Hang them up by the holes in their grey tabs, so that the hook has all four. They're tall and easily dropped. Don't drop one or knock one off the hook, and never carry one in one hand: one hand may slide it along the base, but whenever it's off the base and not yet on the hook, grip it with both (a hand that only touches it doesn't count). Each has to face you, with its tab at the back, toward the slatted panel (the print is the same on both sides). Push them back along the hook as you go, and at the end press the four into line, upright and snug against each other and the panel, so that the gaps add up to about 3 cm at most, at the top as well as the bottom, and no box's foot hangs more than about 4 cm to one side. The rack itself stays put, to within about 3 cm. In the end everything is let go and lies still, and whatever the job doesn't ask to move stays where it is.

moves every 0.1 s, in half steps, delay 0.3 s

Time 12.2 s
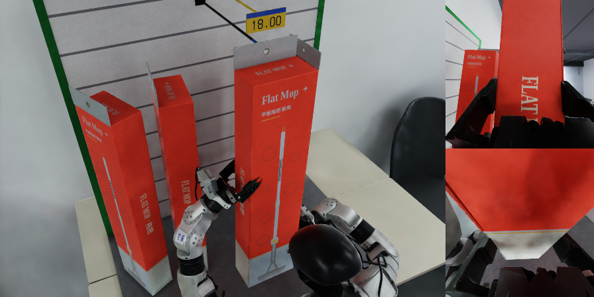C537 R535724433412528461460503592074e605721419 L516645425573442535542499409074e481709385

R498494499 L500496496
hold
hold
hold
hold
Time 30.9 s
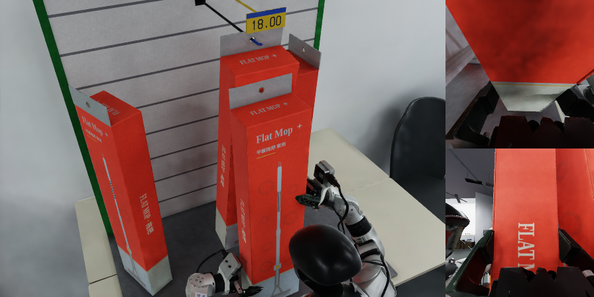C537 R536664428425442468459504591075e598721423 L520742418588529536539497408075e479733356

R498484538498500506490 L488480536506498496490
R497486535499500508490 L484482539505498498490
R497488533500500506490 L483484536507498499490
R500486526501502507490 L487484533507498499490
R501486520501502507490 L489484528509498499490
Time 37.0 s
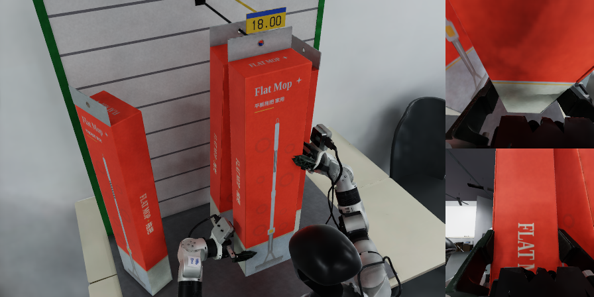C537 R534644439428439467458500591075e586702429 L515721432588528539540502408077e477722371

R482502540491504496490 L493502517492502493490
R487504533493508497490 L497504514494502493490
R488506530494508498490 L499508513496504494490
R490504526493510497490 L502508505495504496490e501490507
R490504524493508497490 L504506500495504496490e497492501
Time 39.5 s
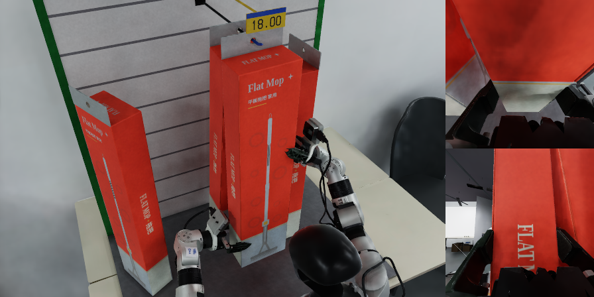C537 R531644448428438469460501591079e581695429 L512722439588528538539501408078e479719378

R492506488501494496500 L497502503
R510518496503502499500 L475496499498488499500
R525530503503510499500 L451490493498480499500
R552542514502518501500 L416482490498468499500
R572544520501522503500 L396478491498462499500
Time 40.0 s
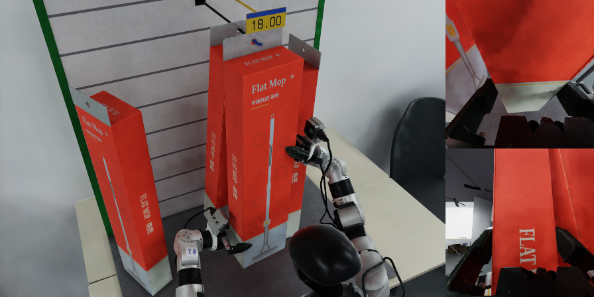C537 R531644448427438470461501592082e583696429 L512721438589527537539501408082e478719377

R577562513500528494500 L415468477506468490500
R571574505501530486500 L444462463513480479500
R569592500499534476500 L471450450520488471500
R569600500496536473500 L480436449527490470500
R562606501494540472500 L485430451529490471500
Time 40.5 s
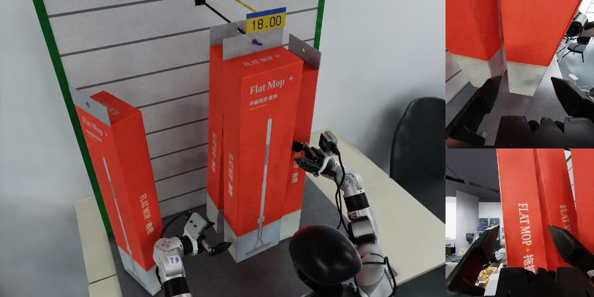C537 R542659454419443485478506597082e595709426 L495717435580524555557501418082e475716369

R552604504494544472500 L488426454531490471500e499502444
R533602509496546468500 L496424462529490471500e500502451
R521602513499548465500 L503424467529490471500
R516610513498548462500 L504426467530490469500
R519620512493548463500 L499434465525490469500
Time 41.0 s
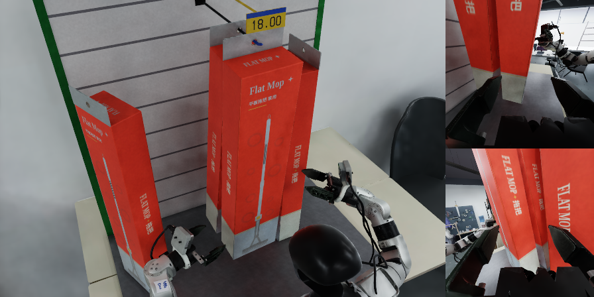C537 R554688456407466517511518598082e613722413 L491705424577496563563502423082e474719356

R519624516493548463500 L492438460525490469500
R517622522495548464500 L490438455525488469500
R509628532494550461500 L492442456525488471500
R504634538490550460500 L496444457524490473500
R497630544490548461500 L499460470516492481500
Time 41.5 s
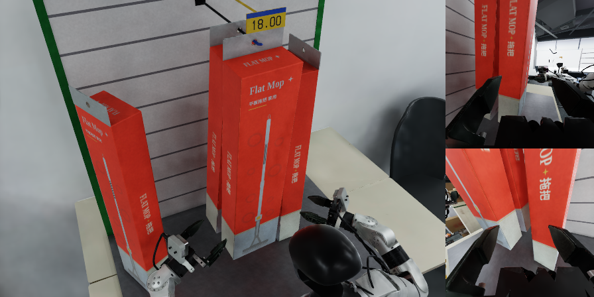C537 R557716459413495550548517586082e619730399 L492690416569465564569502427082e475723348

R492632546488544461500 L499476480510494487500
R496606537489534468500 L498492495501496492500
R501582524491524475500 L497502503498496495500
R506546511495514485500 L495510507494496498500
R509522506497506492500 L495512507494498498500e504508501
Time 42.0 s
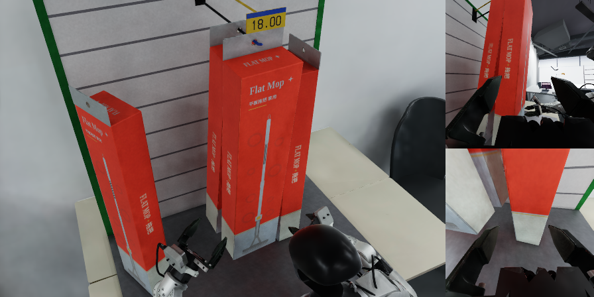C537 R555742467437520575577506563082e613737398 L491679408558445560573502431082e478728344

R508508501 L495512507494498500500e504508501
R508504501 L496514509492498499500
R508502501 L494512509494496500500
R508502501 L496508505
R508502501 L499504502
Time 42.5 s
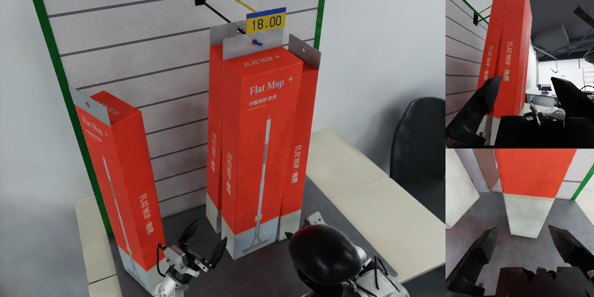C537 R554750469445527579582501557082e610739399 L492679408557444559573501431082e479729345

R507500503
R504498501
hold
hold
hold
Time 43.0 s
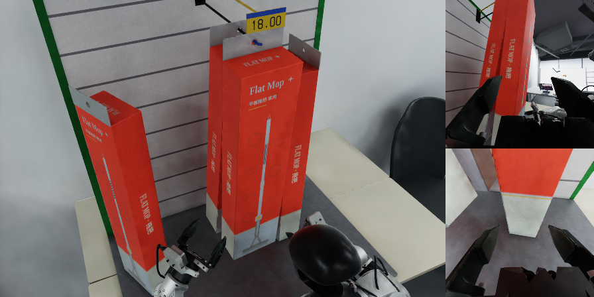C537 R555750469445528579582501557082e610739399 L491680409556445562574500432082e479729344

R497500514
R494500526500496500500
R490502535
R487504532
R477506525
R466506521
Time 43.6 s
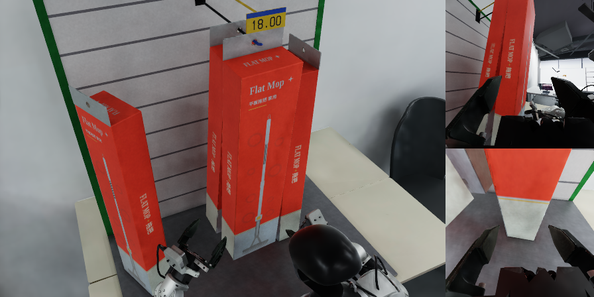C537 R555749472445527579582500557082e609739401 L491680409556445562574500432082e479729344

R470506522500508500500
R481506527500520500500
R488504536498530499500
R487504542499536497500
R493506529499526497500
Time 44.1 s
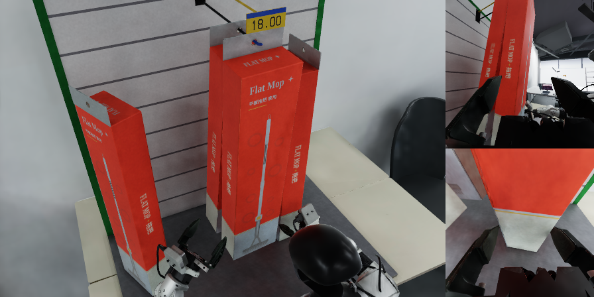C537 R550749478446527580583501555082e603739406 L491680409556445562574500432082e479729344

R497508512500512496500
R499504502
hold
hold
hold
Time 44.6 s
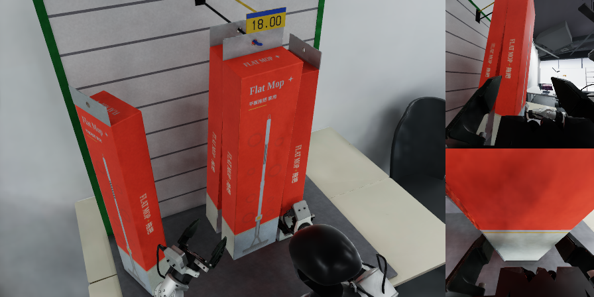C537 R548750484461527588591501540082e595740409 L491680409556445562574500432082e479729344

hold
hold
hold
R498498499500500500477
R498498499500500500477
R502500501500502500482
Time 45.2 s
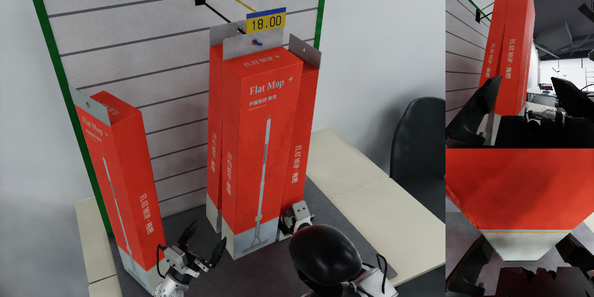C537 R548750484462527588592499540082e595740409 L491680409556445562574500432082e479729344

R502498501499502502483
R502498501499500502483
hold
R511500483500494500490
R525500465500486500490
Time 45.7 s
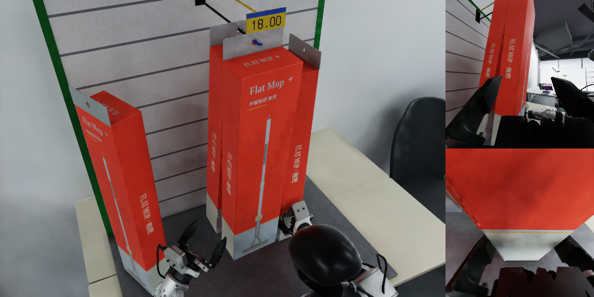C537 R548750484461527588592499540076e596740409 L491680409556445562574500432082e479729344

R546500428500468500490
R559502401499454502490
R565506382497444501490
R566506378497440503490
R569504377497438503490 L504498501500502500500
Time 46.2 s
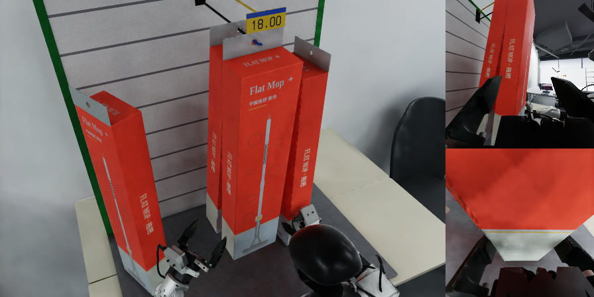C537 R555750477453527584587499549076e605739403 L491680409556445562574500432082e479729344

R571504377497436503490 L507494503500504500500
R562500376497436501490 L517488505503508499500e498506521
R554500371497436501490 L528486505501512498500e499508525
R517500365497438501490 L533488503501514498500
R485500359497440501490 L534492501499514497500
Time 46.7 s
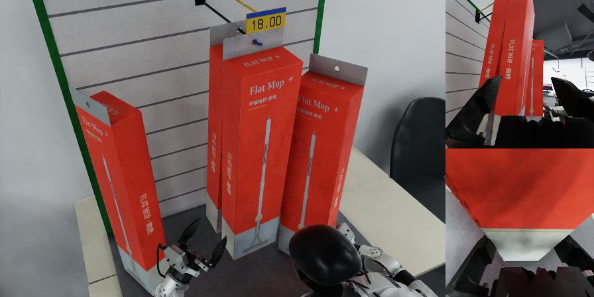C537 R571750452422526557559499581075e624729384 L492679409557444561573500432082e479729345

R440500381497436501490 L536488497501514496500
R407500403497430501490 L536484497501516496500
R386502440495430502490 L535482499501516496500
R381504463495432502490 L532482500500516496500
R384506484491436501490 L532482502500514496500e501504530
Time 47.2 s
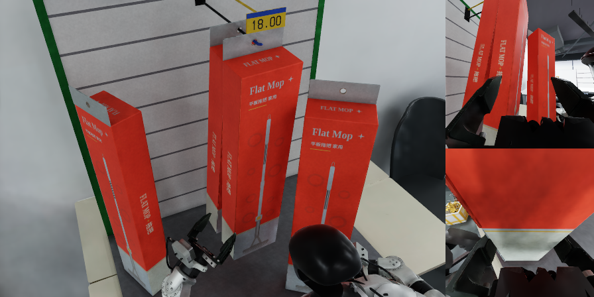C537 R570750427405527519519499598075e626725378 L498676409561443555567501426082e478731349

R390506495491442501490 L531484504500514496500e501506535
R420508496489456500490 L525490503500512496500
R446508496491468501490 L517496505497508497500
R477508493494482500490 L510498502499506497500
R493506491494490500490 L506498500
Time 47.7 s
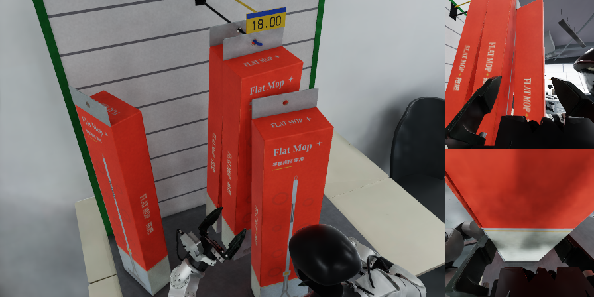C537 R544750424408527473472499596076e617732401 L504671409564440548560501420082e478731355

R502504490496496500490 L504500500
R502504490496496500490
R502502490496496500490
R502502490496496500490
R502502490496496500490
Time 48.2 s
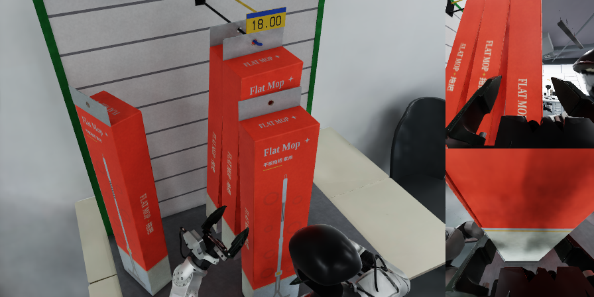C537 R539750425410527465464500593076e610734407 L506671409565440547559500419082e478731356

R502502490
R503502493
R503502493
R501502496
hold
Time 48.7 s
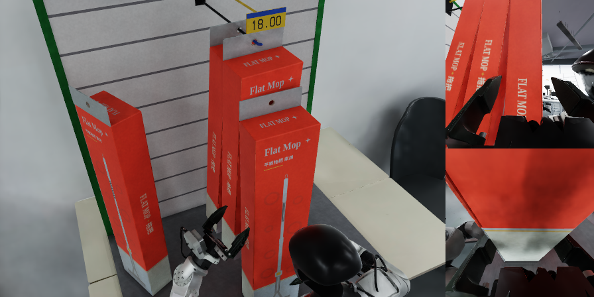C537 R539750425410526464463500593076e610734407 L506671409565439546558500419082e478731356

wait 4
L509500510500502500500
L518500520500504500500
L525502525
L526506526
L525506529
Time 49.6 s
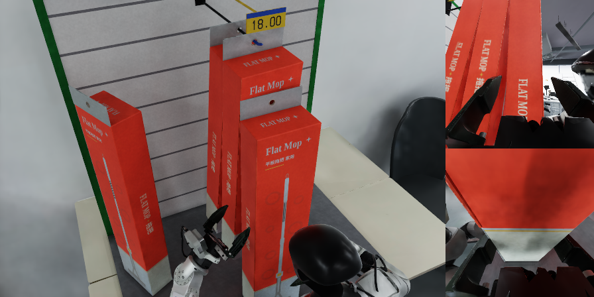C537 R539750424411526463462501592076e610734407 L507671409565439544556500417082e478731357

L525504534
L525504529499508504500
L523506522497516503500e510502539
L530508516497528501500e513500544
L539508516496534500500
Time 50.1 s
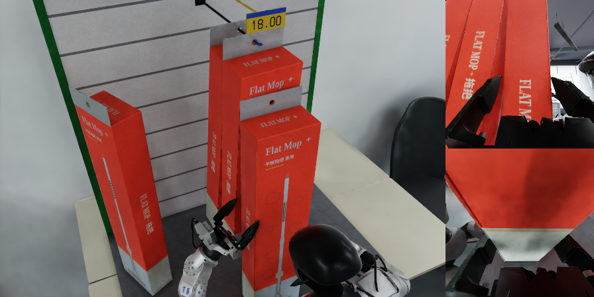C537 R539750424411526463462501592076e610734407 L513670414566439543555501416082e479731364

L527508513497522503500
L513508510497510503500
L502506505
L501504503
hold
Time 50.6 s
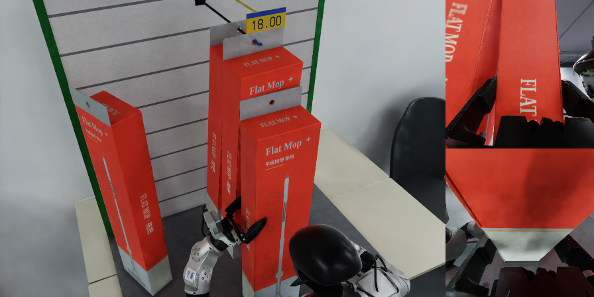C537 R539750424411526463462501592076e610734407 L519670417573439530538500408082e481731372

hold
L501502503499500502477
L501500503500500500477
L499500502500500500482
L500500500500500500482
L500500500500500500483
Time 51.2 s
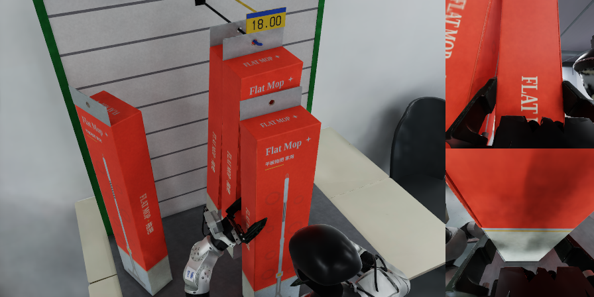C537 R539750424411526463462502592076e610734407 L519671417574439530538500407078e481730372

hold
R500486500 L500486500
R497472501 L500472500
R495450507 L496452505
R488432513 L489436506
R492432510497500501490 L483436517498500495490
R495440502490500498490 L476444527491500490490
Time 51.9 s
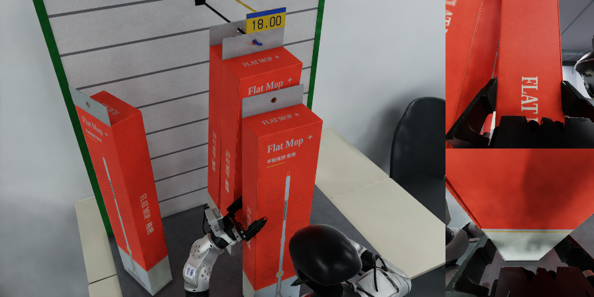C537 R539749424411527463462503592075e611733407 L520669418575441531537499407075e481728373

R497452497484500498490 L473462536486500488490e508472533
R498464495480500496490 L470474544480498486490e512480530
R493476506487500499490 L470486542485498490490
R490484520494500500490 L470494542491496494490
R488490530 L473498541495496496490
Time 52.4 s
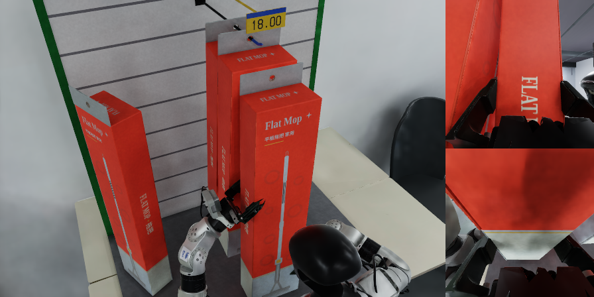C537 R538738425412527462462508592075e611728412 L518658422575441531536496407074e480720379

R489492532 L476498538498496495490
R490492526 L482496529500496496490
R491492522 L484496524500496496490
R487496527510500506490 L489498506506496500490
R481502536518500509490 L492500493516496502490
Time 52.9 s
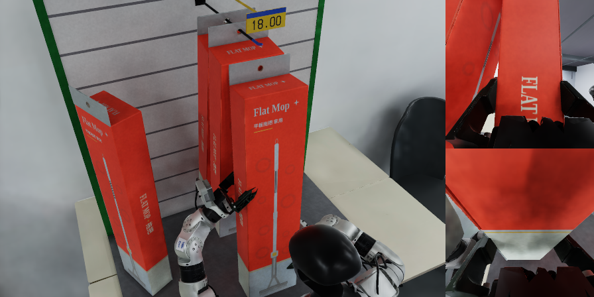C537 R536737429412526460463514592075e608727415 L514658429574442534535490407074e481717383

R486500525523500512490 L501498470520496504490e501518496
R494494510525502512490 L509494450522496504490
R500474489523502512490 L515474435520496504490
R503458475520502510490 L513460436517496500490
R504440478514502508490 L506442448512498498490
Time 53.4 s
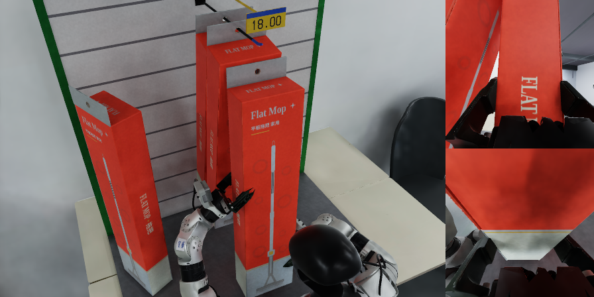C537 R535740432412526460462512592075e605728416 L514661430574442533536493407074e482718383

R502430484512500509490 L501434460510498496490
R496424499510500508490 L496428477508496497490
R493424508508500507490 L489428489507498494490
R490430515508502507490 L485434500507498494490e509454525
R490440520506502507490 L483444510505498493490e512460524
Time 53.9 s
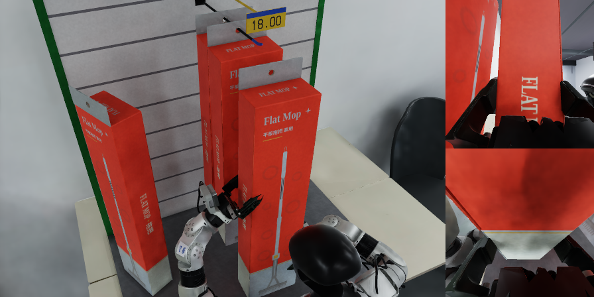C537 R537734427412527462462505592075e609726414 L518655421576443530537499407074e481717383

R489454522506502507490 L483460510505498493490
R488464523508502507490 L482470508504498495490
R493476517506502507490 L488480504504498495490
R495480513508502507490 L493482497506498496490
R496480511508502507490 L495484491508498497490
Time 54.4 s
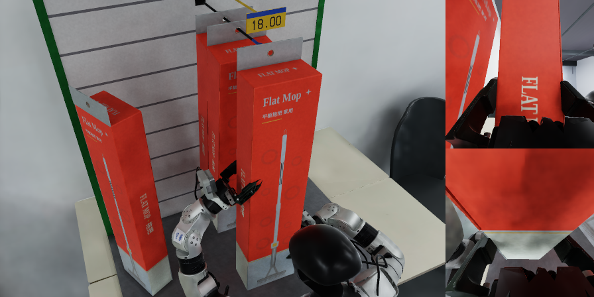C537 R535725429412528461461505592075e608721418 L516645423576442530537500407075e482708386

R496480511510502508490 L493484491508500497490
R496480511510502508490 L493484491508500497490
R496480509510504508490 L494482489508500497490
R497482507509502506490 L496484490506498496490
R498484506507502505490 L497488492506498496490
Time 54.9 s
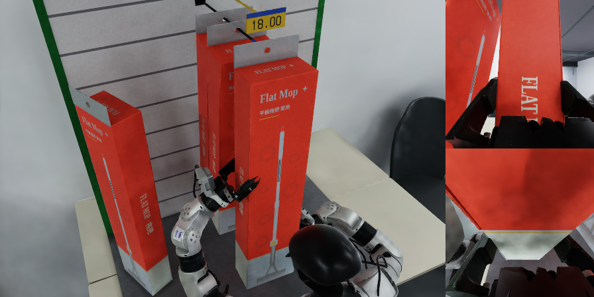C537 R535724430412527461461506592075e607721418 L515645425576442531537498407075e482707387

R497490503 L495492496
R499494502 L496496500
L497498503
hold
hold
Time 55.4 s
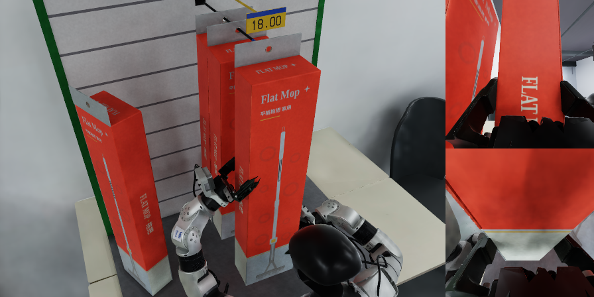C537 R534722431411526463462502592075e607721419 L515643423575441529537502407074e482707387

hold
hold
hold
hold
R497502507 L496502509
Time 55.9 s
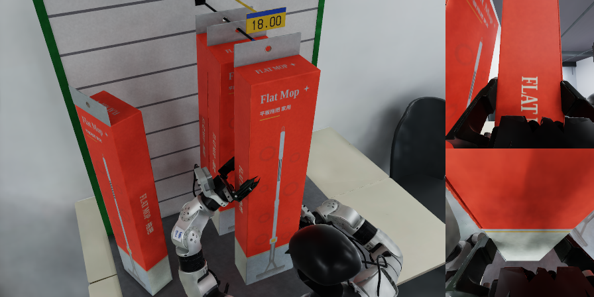C537 R534722431411526463462501593075e607720419 L515643423575440529537502407074e482707387

R492502514 L491504516
R486504529 L489504528
R483506538 L488504540
R484508539 L490504541
R489510532 L490508535
R488510530 L490508535
R487508532 L489504539
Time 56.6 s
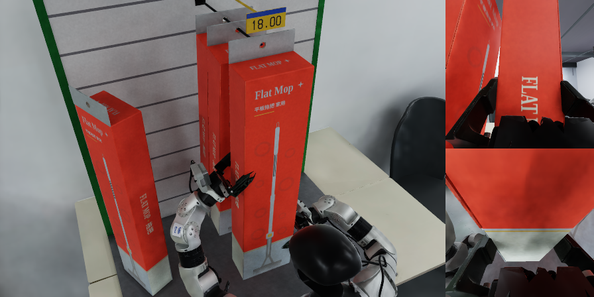C537 R532721436410525464462501593074e603720421 L512642427574439529538502407075e483705388

R490506526492498493490 L485502548491500501490
R493502517486496492490 L483500553486498499490
R496502509484494491490 L482498555483496495490
R494504509483494493490 L480500561483492495490
R495506502489492496490 L483500549487488495490
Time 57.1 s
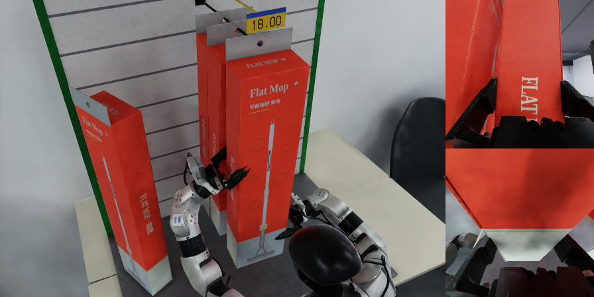C537 R529721444409526467465497594075e597718424 L510643432576440524534506406075e486699390

R495510496491490496490 L485506543486484497490
R494514493494488498490e487488506 L489506532490482498490
R495518496497488497490e487488506 L492510531494484500490
R497518492497490497490 L493508527492486499490
R500512489497492497490 L490504524492486499490
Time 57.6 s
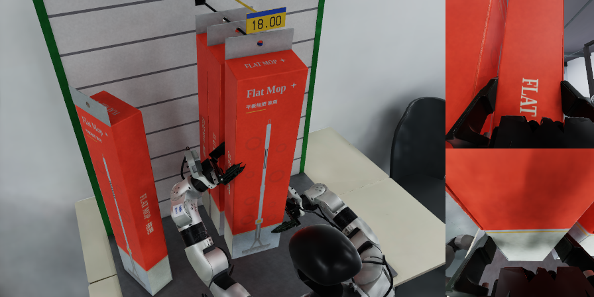C537 R527721449409526469467499594077e593716426 L509642436577440520530506405075e489692391

R497506490501494498490 L497502507497494503490
R499504491 L499502504
R499504493 L499502504
R500504494 L499502504
R500504494 L499502504
